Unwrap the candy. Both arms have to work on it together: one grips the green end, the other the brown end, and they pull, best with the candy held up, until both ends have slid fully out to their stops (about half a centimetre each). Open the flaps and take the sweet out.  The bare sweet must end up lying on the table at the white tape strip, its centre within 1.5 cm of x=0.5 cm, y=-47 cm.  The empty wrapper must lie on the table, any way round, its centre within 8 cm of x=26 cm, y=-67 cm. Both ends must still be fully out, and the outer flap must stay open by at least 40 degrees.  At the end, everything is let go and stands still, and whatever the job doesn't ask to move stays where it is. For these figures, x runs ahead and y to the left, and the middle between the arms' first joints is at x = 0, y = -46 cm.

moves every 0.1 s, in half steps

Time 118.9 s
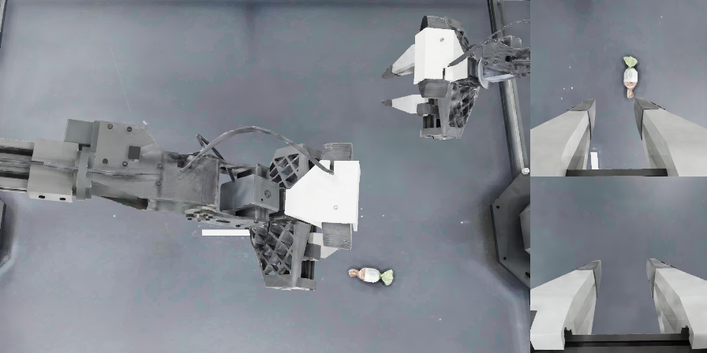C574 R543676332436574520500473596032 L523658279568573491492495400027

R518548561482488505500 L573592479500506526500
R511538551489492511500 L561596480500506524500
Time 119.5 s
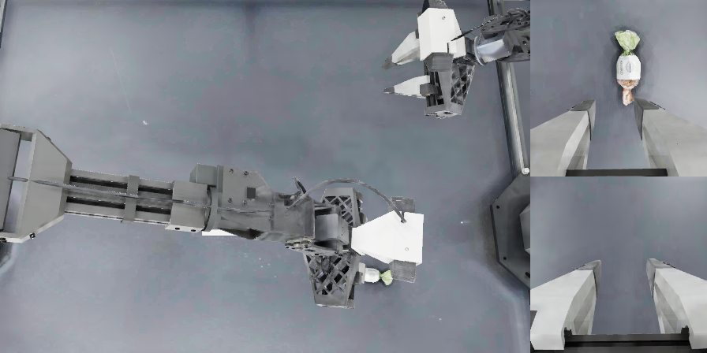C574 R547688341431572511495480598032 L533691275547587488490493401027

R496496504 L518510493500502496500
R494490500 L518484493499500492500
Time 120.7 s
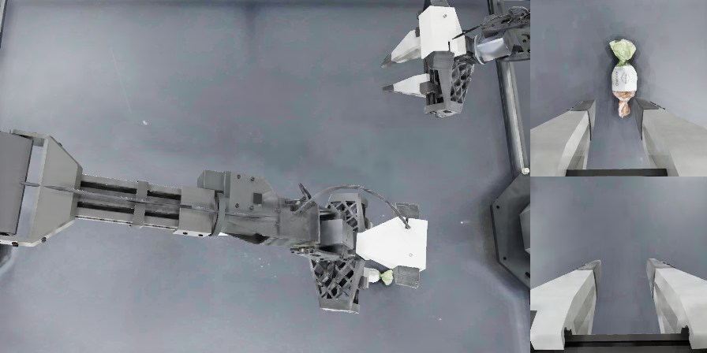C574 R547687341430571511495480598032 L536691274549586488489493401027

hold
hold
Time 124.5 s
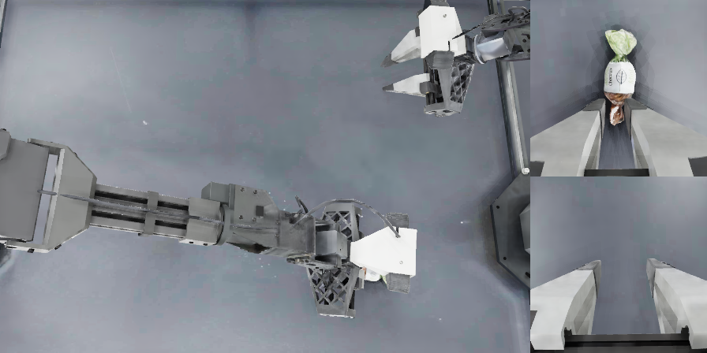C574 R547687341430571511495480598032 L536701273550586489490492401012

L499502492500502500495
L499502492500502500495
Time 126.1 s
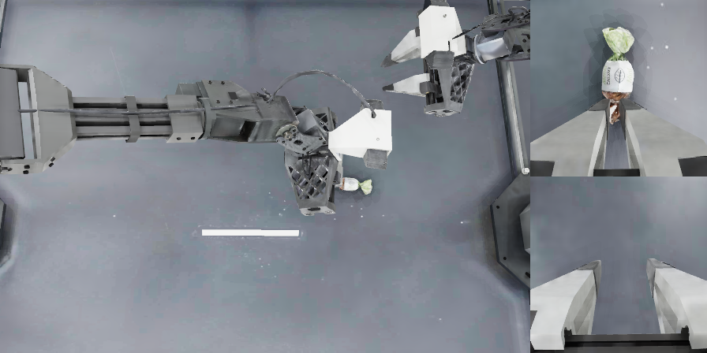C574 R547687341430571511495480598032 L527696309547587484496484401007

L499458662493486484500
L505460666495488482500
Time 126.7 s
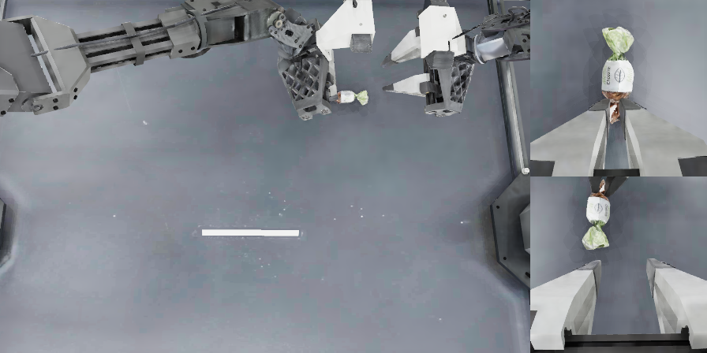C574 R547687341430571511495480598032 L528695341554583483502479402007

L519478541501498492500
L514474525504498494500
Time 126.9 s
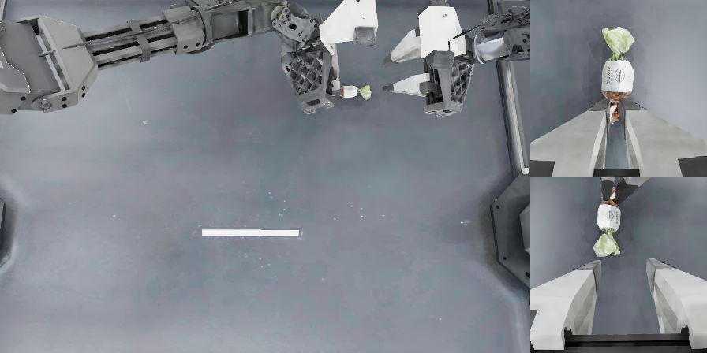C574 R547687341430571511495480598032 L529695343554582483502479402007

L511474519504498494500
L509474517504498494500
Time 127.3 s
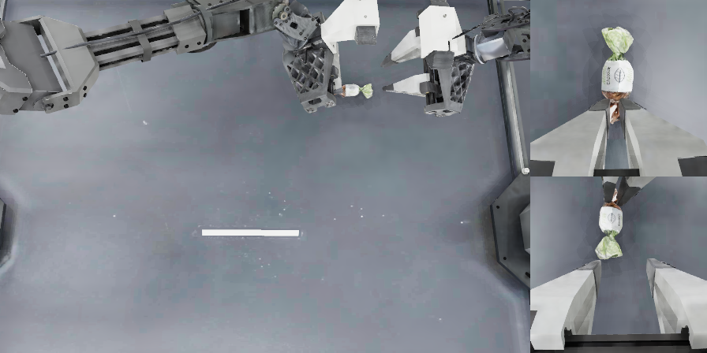C574 R547687341430571511495480598032 L529694343555582483501479402007

L507476514502498494500
L503482512
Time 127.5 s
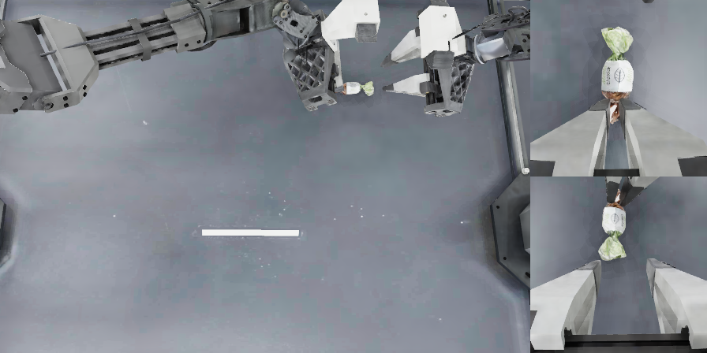C574 R547687341430571511495480598032 L530694344555582484502479402007

L503484510
L502488506
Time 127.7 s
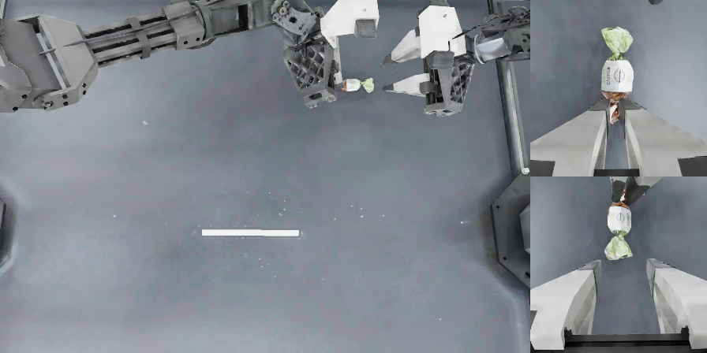C574 R547687341430571511495480598032 L529693345556581484502479402006

L504488502
L502490500
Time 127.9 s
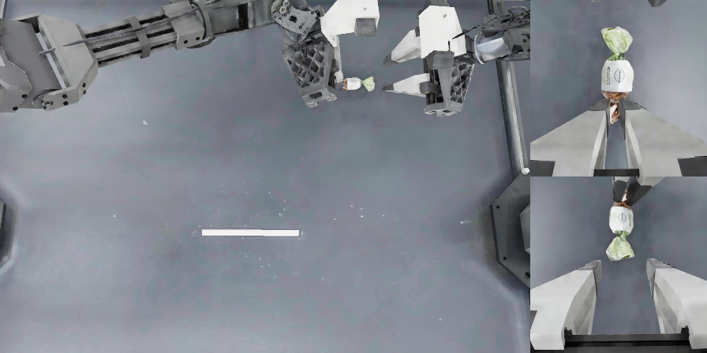C574 R547687341430571511495480598032 L530693345556581484502480402006

L502492498
L502492498
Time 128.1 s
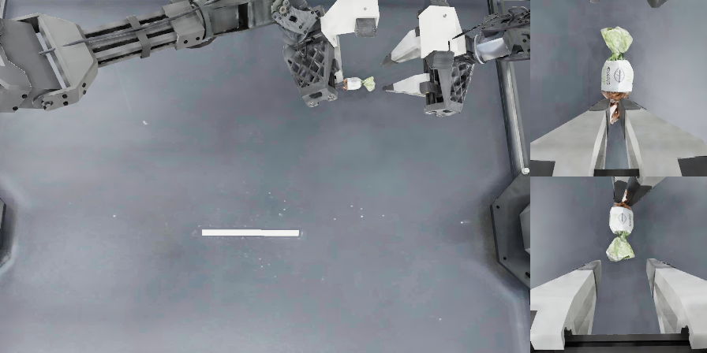C574 R547687341430571511495480598032 L530693345556581484502480402006

L502492498
L500494500
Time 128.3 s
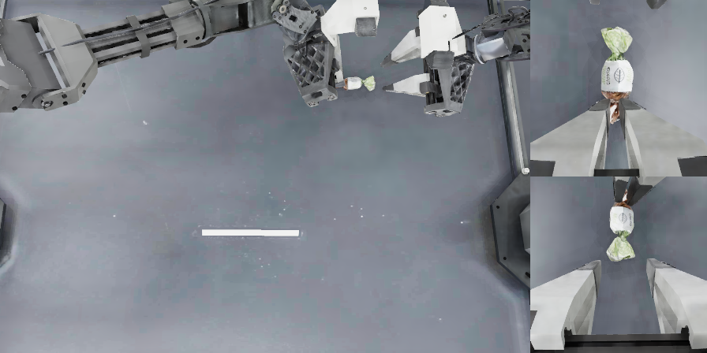C574 R547687341430571511495480598032 L530692345557581484502480402006

L500496500
hold
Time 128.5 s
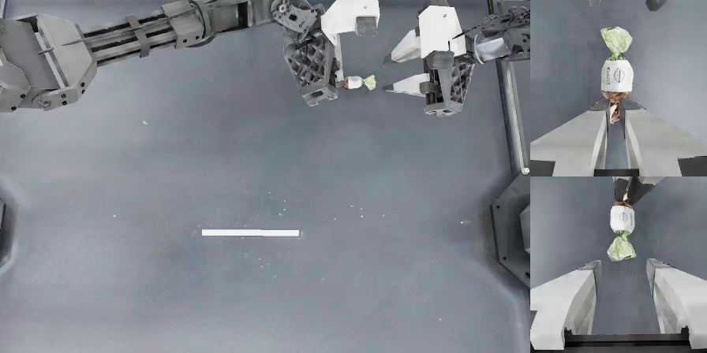C574 R547687341430571511495480598032 L530692345557581484502480402006

hold
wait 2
R492512501498502500500
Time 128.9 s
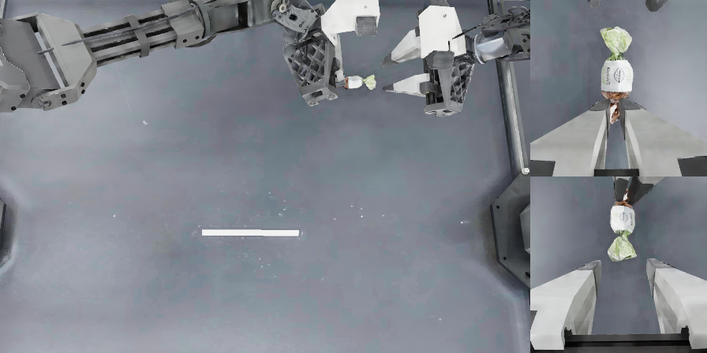C574 R546687342430571511496480598032 L530692345557581484502480402006

R484522501496504498500
R478532499496504498500
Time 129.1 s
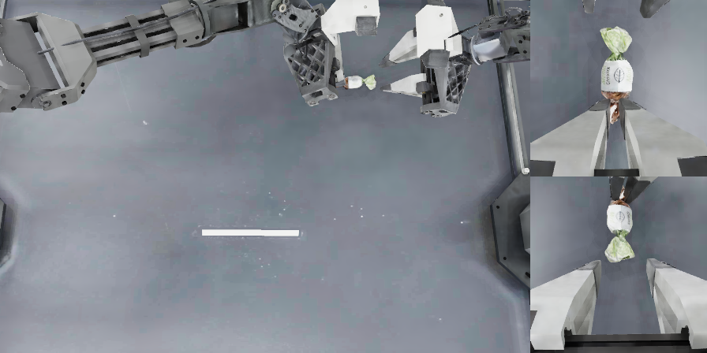C574 R546689342431571512498481598032 L530692345557581484502480402006

R472534498498502498500
R478526499
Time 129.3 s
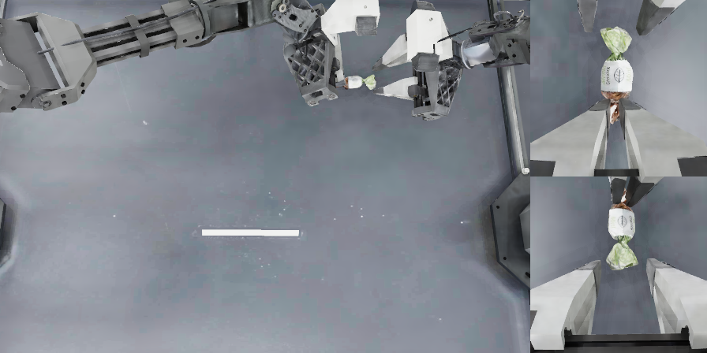C574 R544691342431571512499482598032 L530692345557581484502480402006

R482520501
R488512501
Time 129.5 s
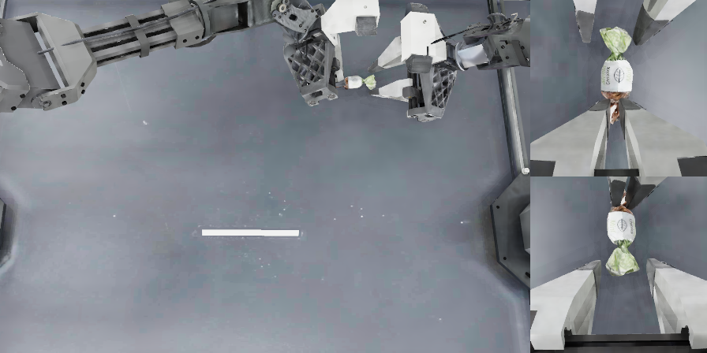C574 R543693342431571513500482598032 L530692345557581484502480402006

R492506499
R494502498
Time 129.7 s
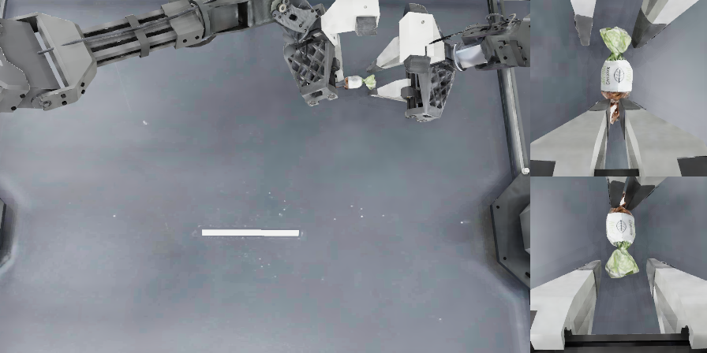C574 R542693342431571513500482598032 L530692345557581484502480402006

R496502498
R496502498
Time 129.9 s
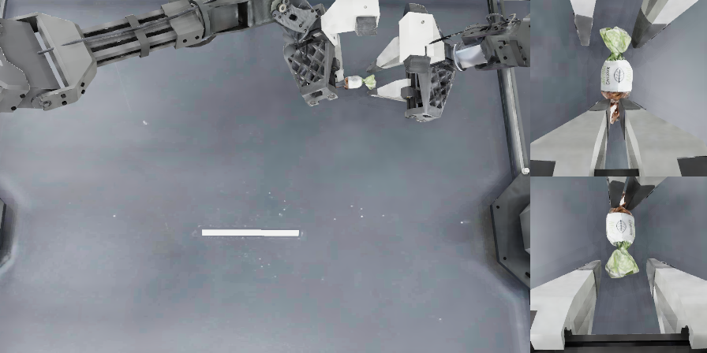C574 R542693342431571513500482598032 L530692345557581484502480402006

R496502496
R496500496
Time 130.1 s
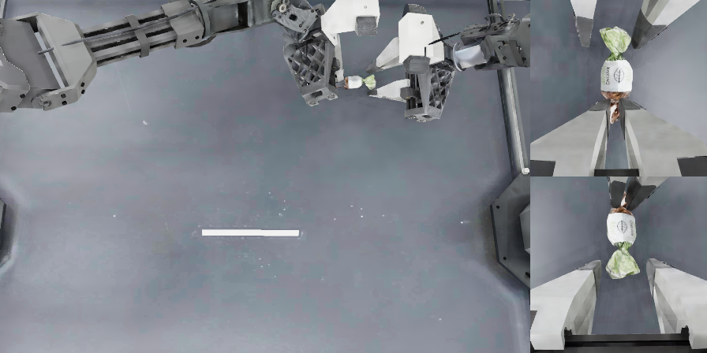C574 R542693342431571512499482598032 L530692345557581484502480402006

R496498498
hold
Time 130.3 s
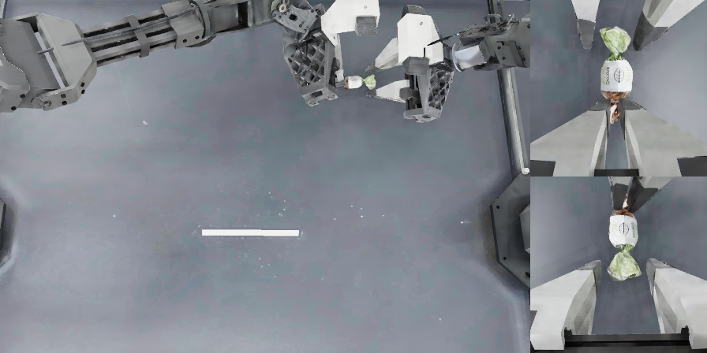C574 R542693342431571512499482598032 L530692345557581484502480402006

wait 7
R500500500500500500495
R500500500500500500495
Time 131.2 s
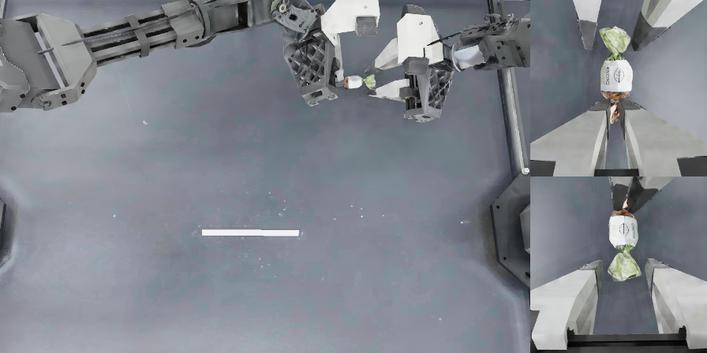C574 R542693342431571512499482598029 L530692345557581484502480402006

R500500500500500500493
R500500500500500500493
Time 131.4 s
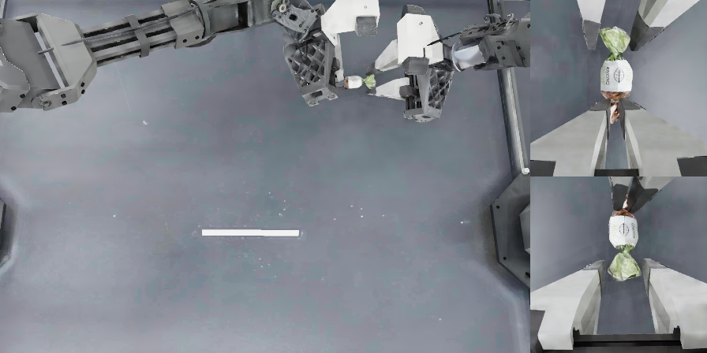C574 R542693342431571512499482598025 L530692345557581484502480402006

R500500500500500500493
R500500500500500500493
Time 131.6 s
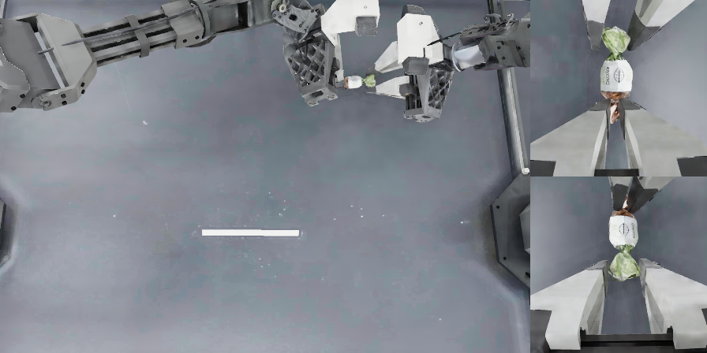C574 R542693342431571512499482598021 L530692345557581484502480402006

R500500500500500500493
R500500500500500500493
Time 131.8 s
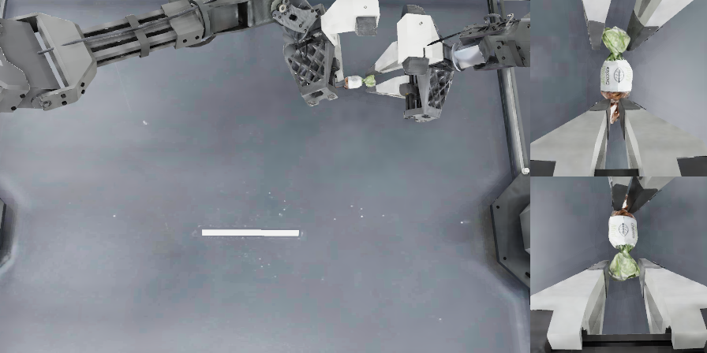C574 R542693342431572512499482598020 L530692345557581484502480402006

R500500500500500500495
R500500500500500500495
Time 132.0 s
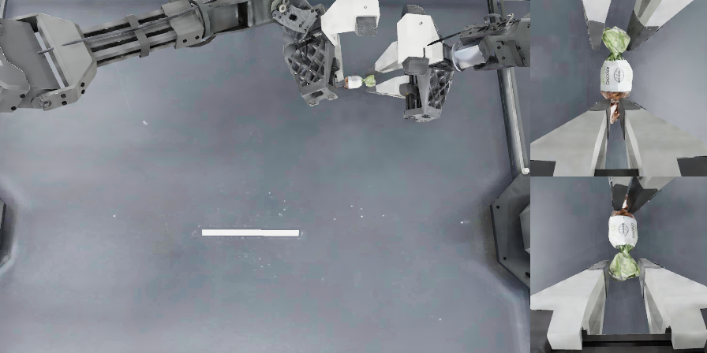C574 R542693342431572512499482598020 L530692345557581484502480402006

R502500500500500500506 L498500498
hold
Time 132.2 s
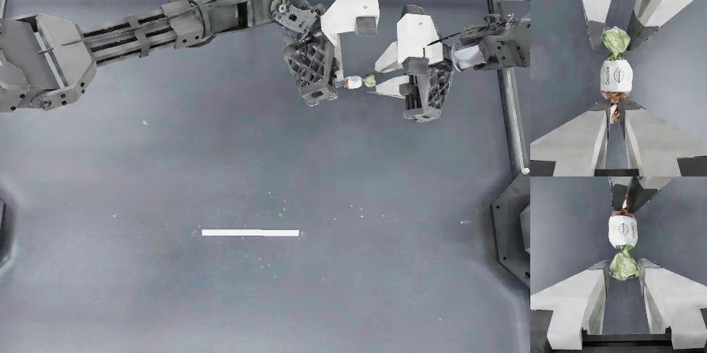C574 R542693342431572512498482598020 L530692345557581484502480402006

R506500500 L496502498
R508500501 L492500501
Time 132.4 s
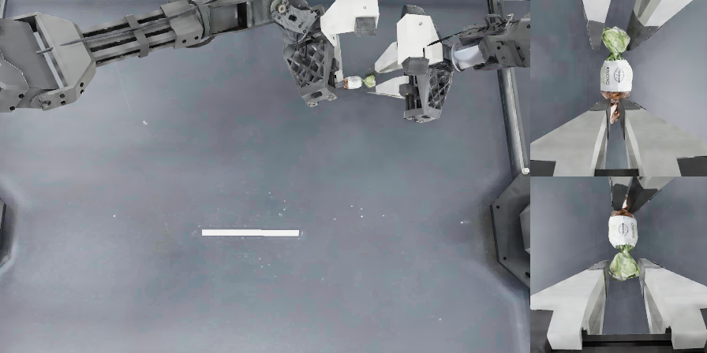C574 R542693342431571512498482598020 L530692345557581484502480402006

R510500501 L490502501
R512500501 L490502503
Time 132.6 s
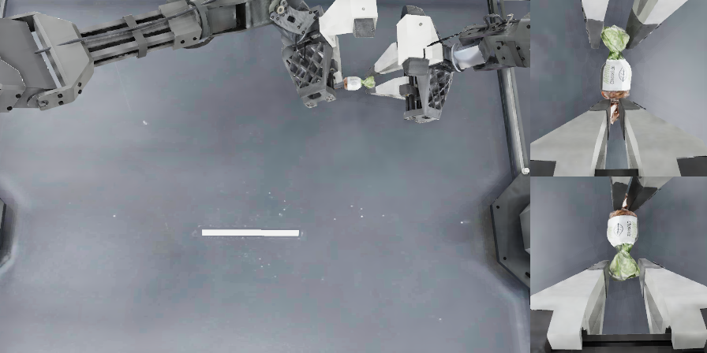C574 R542693341431571511497482598020 L529692344557581484501480402006

R514500503 L490502503
R516500503 L490500505
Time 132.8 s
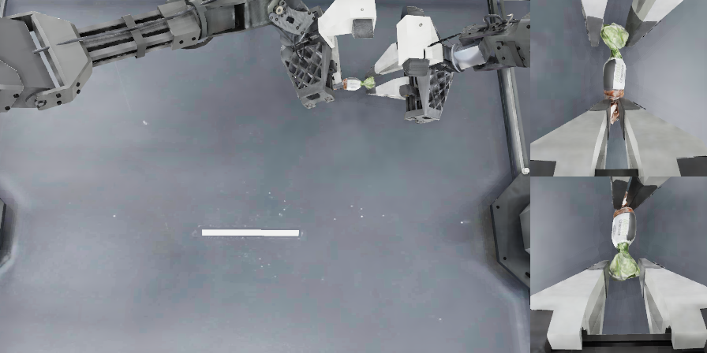C574 R542693341431571511497482598020 L529692344557581484501480402006

R514500503 L492500507
R516502505 L494500506
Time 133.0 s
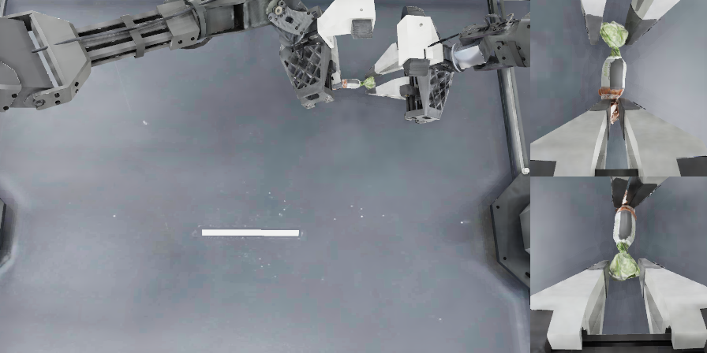C574 R542693341431571511497482598020 L529692344557581484501480402006

R516502505 L494502506
R514502505 L494502506
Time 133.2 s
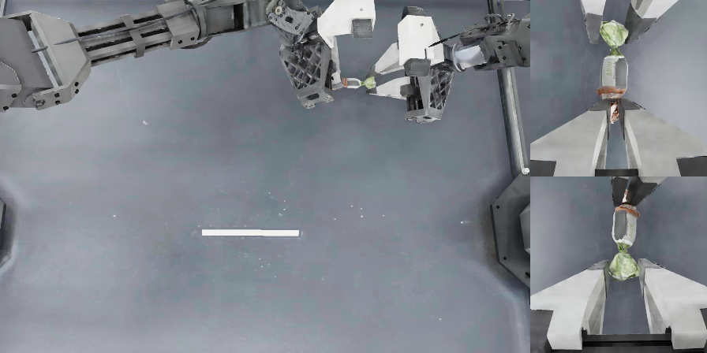C574 R542693341431571511497482598020 L529692344557581484501480402006

R514502503 L494502506
R510500503 L494500506
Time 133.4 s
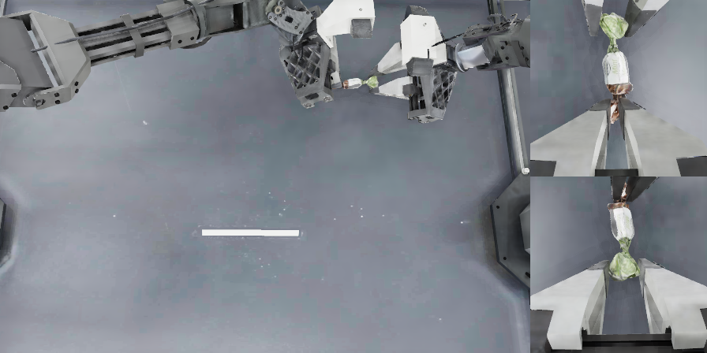C574 R543693342431571511497482598020 L528692344557581484501480402006

R504502502 L496502506
L498500504
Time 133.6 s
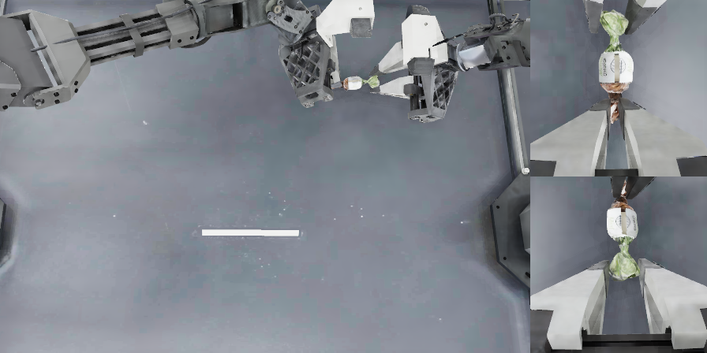C574 R543693342431571512498482598020 L528692345557581484501480402006

hold
hold
hold
hold
L498500504
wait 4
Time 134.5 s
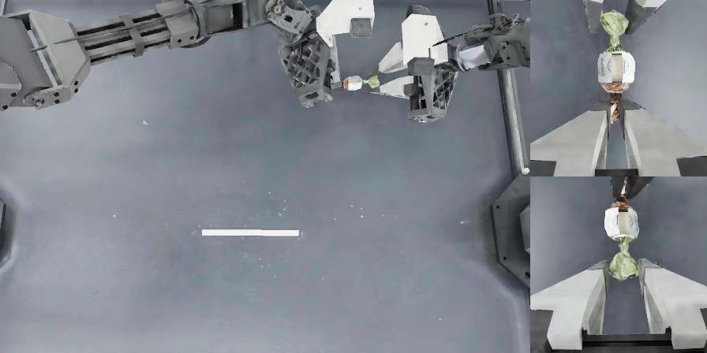C574 R543693342431571512498482598020 L528692344557581484501480402006

R502502500500500500514
R502500500500500500510 L498502502
